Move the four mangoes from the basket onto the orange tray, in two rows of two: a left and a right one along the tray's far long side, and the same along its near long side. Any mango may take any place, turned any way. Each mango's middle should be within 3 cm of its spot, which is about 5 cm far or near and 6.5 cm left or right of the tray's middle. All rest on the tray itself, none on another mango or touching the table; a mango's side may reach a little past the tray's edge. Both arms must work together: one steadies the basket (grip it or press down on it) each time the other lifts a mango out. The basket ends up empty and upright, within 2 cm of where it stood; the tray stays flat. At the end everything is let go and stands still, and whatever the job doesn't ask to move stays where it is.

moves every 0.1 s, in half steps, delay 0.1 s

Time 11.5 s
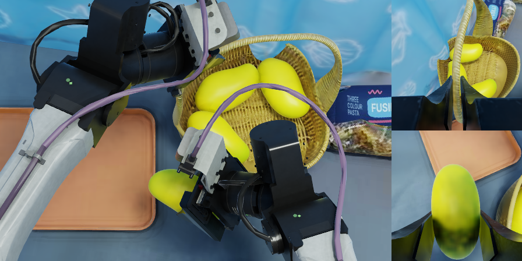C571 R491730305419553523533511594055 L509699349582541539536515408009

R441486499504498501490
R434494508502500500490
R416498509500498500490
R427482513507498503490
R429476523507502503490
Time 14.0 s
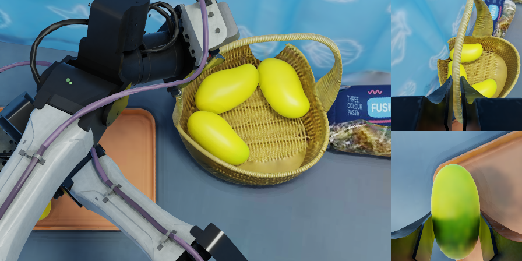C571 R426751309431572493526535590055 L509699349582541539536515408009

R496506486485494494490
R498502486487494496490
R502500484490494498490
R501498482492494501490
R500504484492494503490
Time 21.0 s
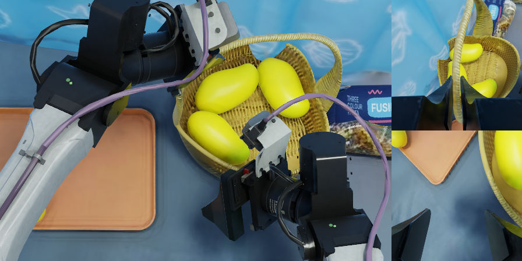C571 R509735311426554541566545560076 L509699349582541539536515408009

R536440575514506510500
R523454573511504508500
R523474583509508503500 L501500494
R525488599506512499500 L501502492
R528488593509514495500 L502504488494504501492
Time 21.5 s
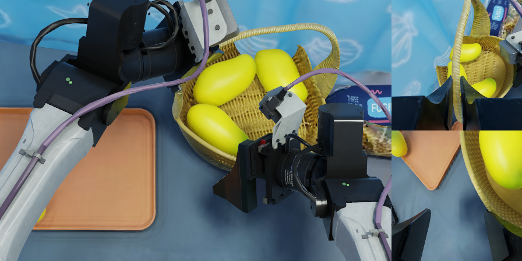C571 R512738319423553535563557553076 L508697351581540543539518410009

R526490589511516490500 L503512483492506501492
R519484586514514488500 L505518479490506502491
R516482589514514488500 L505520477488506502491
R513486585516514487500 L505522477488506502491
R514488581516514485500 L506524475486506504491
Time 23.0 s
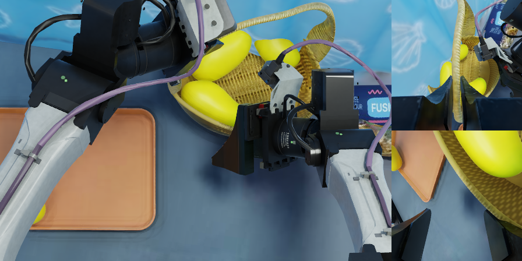C571 R512742329425558531566563541075 L508694352583537543537521410009

R512506565524510482500 L502532484486502504491
R512506565524510482500 L502530484486502504491
R512506565524510482500 L502532484486502504491
R512506565524510482500 L502532484486502504491
R512506565524510482500 L502532484486500504491
R512504565524510482500 L502532484486500504491
R512504565524510482500 L500532484486500504491
R514504565524510482500 L500532484486500504491
R500500500500500500500 L502532484486500504491
L502532484486500504491
L500532484486500504491
R502494516506502497500 L498532490486498504491
R503488522510502496500 L497534494488498504491
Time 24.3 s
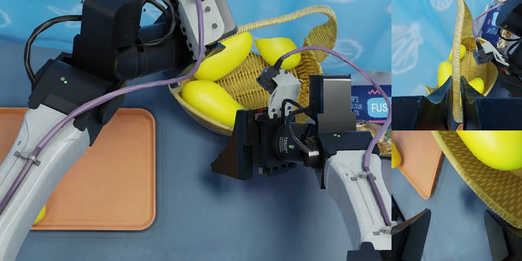C571 R512744326425559528565565538075 L509694350584537541536520409009

R503488522512502496500 L495532497489496506491
R503488522512502496500 L495534497489496506491
R503488522512502496500 L496534499489496506491
R503488522512502498500 L496534499489496506491
R500482502514502496500 L496530499489496506491
R497476482515504494500 L496526499489496506491
R495452464521504493500 L496516501489496506491
R492416459527506492500 L496510503489496506491
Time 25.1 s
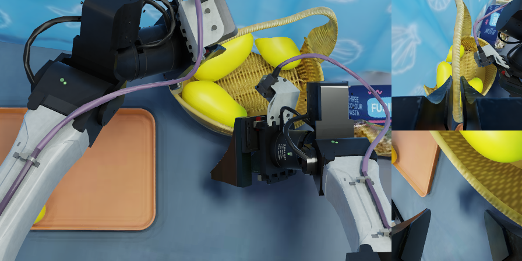C571 R512748320427563526568564536076 L509694349584537539535519408009

R492400485532504497500 L495508507491494505491
R495390497534506499500 L493502517495492505491
R497404496528506500500 L488494528499490504491
R498412488522508499500 L489490532503490504491
R496420490520506499500 L489488536504488501491
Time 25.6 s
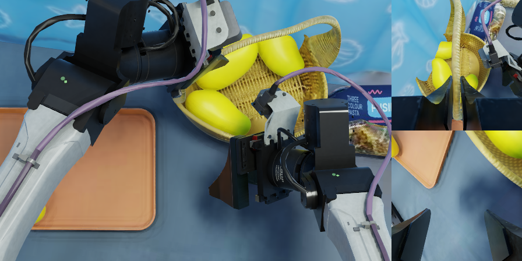C571 R511736316431563536572555543076 L510694345584542534532512406009

R496424490516506502500 L490488538506490499491
R498434490512504502500 L492486540508492497491
R498436488510504502500 L492486542507494495491
R498436488510504502500 L491486544507494495491
R496432490510504502500 L489484546509494493491
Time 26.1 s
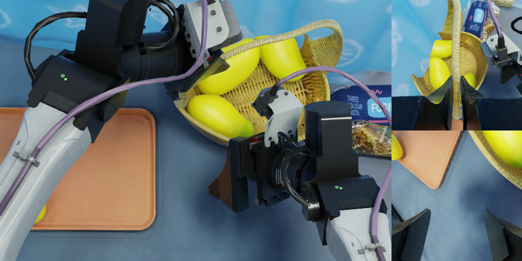C571 R511732315433563539573551545076 L510694343586542530529508405009

R497434494510504502500 L488484550511492494491
R495440497511504504500 L486484551507492495491
R496440501513502504500 L486486553505492495491
R496438503513502506500 L486488551501494496491
R494438503513502506500 L483488549501494496491
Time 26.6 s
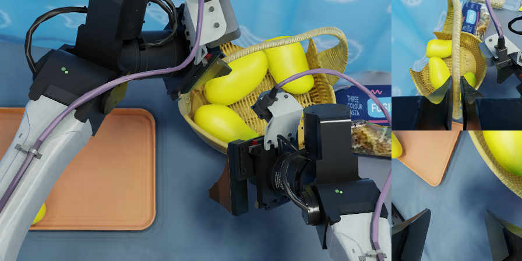C571 R511731314434564539574551544076 L511695343588542524526501403009

R495438505515502506500 L483488549501494496491
R495442507513502506500 L483486549503492495491
R497458505511500504500 L482482553510490496491
R496482501 L482480555516488498491
R497500496 L481476560520488499491
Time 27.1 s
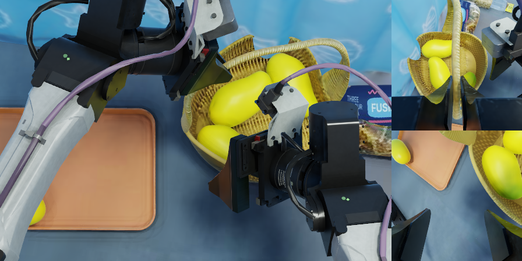C571 R511723314433560544574549546076 L511698341589543516523489403009

R497502496 L481472564524486498491
R497502496 L482472568526486498491
R498502498 L482470570528486498491
R498502498 L487470563528488498491
L488468556528490500491
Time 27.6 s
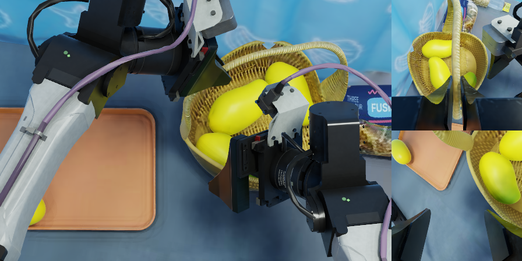C571 R511723314433560544574549546076 L511699342589544516524486404009

L492468550530490499491
L495468543530492497491
L499468535528496496491
L502466528526498496491
L505468521521500495491
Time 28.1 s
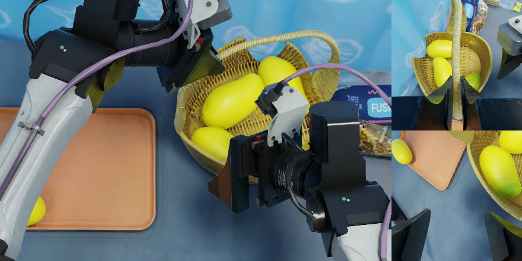C571 R511723314432559543573550546076 L509699346587545522529491405009

L508470515517502493491
L507472509513502494491
L507476503509504495491
L506480497503504493491
L507482491499502494491
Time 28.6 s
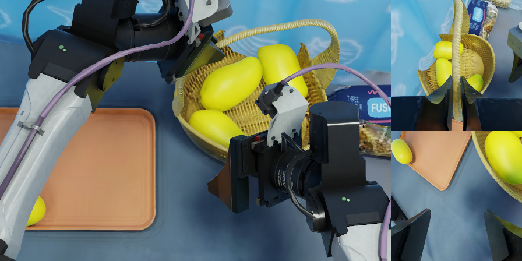C571 R511723314432559543573550546076 L509697349587543526529500404009

L506484489497502494491
L506486489497502494491
L504488487497502496491
L504488487
L504490487
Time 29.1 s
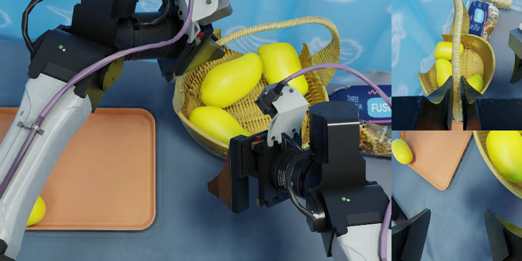C571 R511723314432559543573550546076 L509696350587542526529500404009

L504490489
L503490491
L501490492
L499492494
L499492496
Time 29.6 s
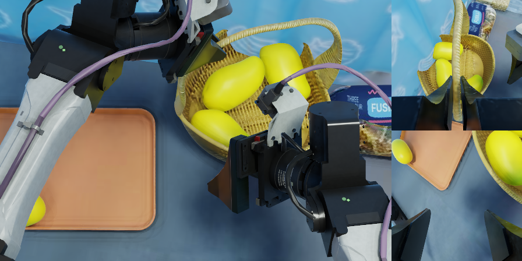C571 R511723314432559543573550546076 L509696349587541525529498404009

L497496496
hold
hold
L500504500
L500504500
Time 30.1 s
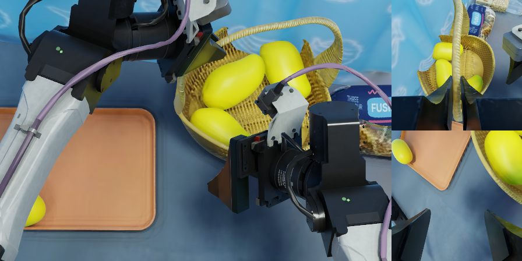C571 R511723314432559543573550546076 L509694349588541526528499404009

L500504500
L500504500
L500504500
L500504500
L498504500
L498506500494504501491
L500508500492508501491
L502512500488512502491
L505524503486514502491
L504546510483514505491
L500564510477512508491
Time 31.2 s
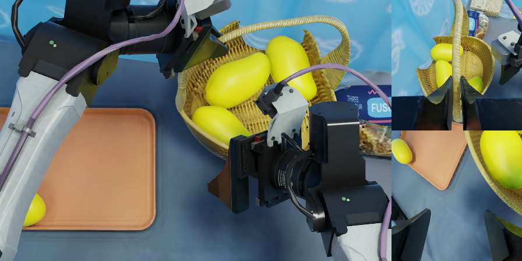C571 R511723314432560543573550546076 L510688347590539521523498403009

L499570508477510510491
L499568504479510507491
L499562504483508507491
L501558504486506504491
L501556506488506504491
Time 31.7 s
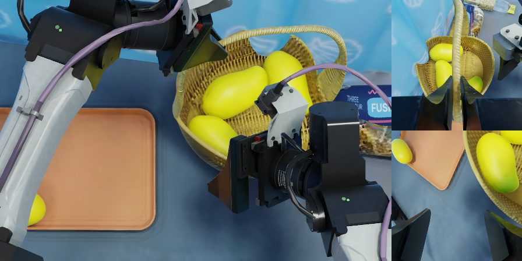C571 R511723314432560543573550546076 L510693347589542515520493402009

L501556508488504504491
L501556508488504504491
L499556508488504504491
L499556508488504504491
L499556508488504504491
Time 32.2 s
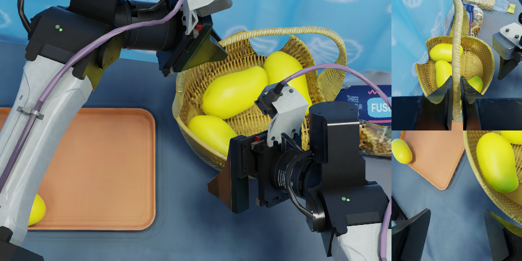C571 R511723314432560543573550546076 L510693347589542515519494402009

L501556508486504504491
L501554506486502504491
L500542502490502504491
L499522496494500501491
L499512496
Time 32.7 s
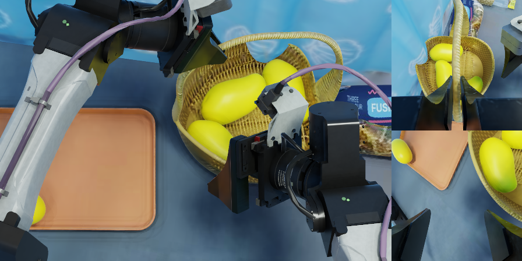C571 R511723314432560543573550546076 L510699349590543512518490402009

L499510496
L497508496495498505491
L497508496495498505491
L495508497497498505491
L495508497495498505491
L495508497495496505491
L496506499497496505491
L496506499
L494506501
L494506501
L496506501
L496504501
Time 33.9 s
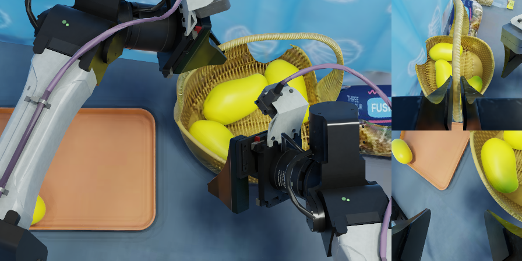C571 R511723314432560543573550546076 L509699349590542511517490402009

L496504501
L498504500
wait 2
R504498524509500507496
R508498549518498513500
R511504571527498518500
R513506583534496523500
R509514584534496523500
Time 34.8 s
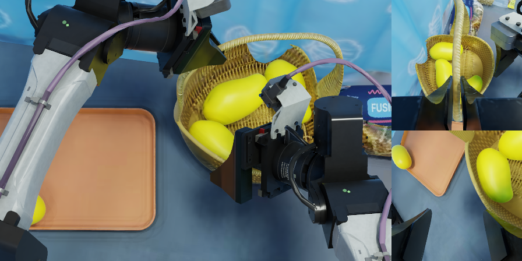C571 R512727321429553546570551549073 L509699349589543512518490402009

R504516580530494522500
R501502559525496516500
R501504546512498514500
R502506538504500512500
R504518536498502510500
